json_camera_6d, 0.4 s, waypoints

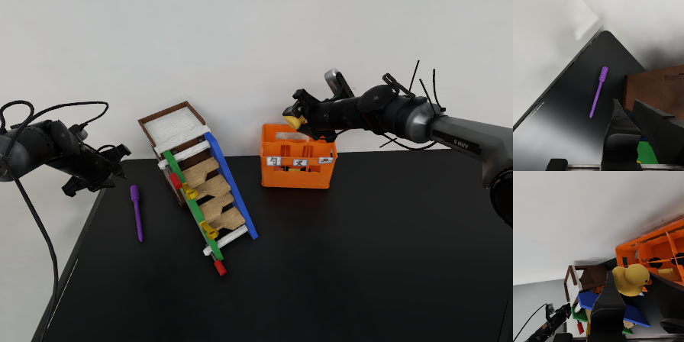R 89 -123 640, -56 -10 83, 62 61 49, 47. L -323 16 621, 2 28 96, 77 -62 16, 24. Camera 628, -4 -65 -76
{"right": {"position": [0.089, -0.123, 0.640], "rotation": [0.555, -0.783, 0.281, 0.619, 0.614, 0.490], "gripper": 0.047}, "left": {"position": [-0.323, 0.016, 0.621], "rotation": [-0.640, -0.734, 0.229, 0.768, -0.620, 0.161], "gripper": 0.024}}

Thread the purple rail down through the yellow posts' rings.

{"right": {"position": [0.051, -0.134, 0.634], "rotation": [0.393, -0.912, 0.119, 0.719, 0.386, 0.579], "gripper": 0.042}, "left": {"position": [-0.340, 0.016, 0.682], "rotation": [-0.455, -0.836, 0.306, 0.890, -0.410, 0.202], "gripper": 0.024}}
